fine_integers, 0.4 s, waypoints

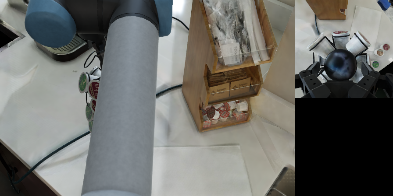R 674 253 341, 13 -22 -97, -85 -52 1, 85. Camera 155 6 906, 60 19 -77, 30 -95 0
67366,25267,34080,26117,-14615,3324,8491

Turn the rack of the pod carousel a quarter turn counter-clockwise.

67605,24880,33426,26187,-14544,3278,8100
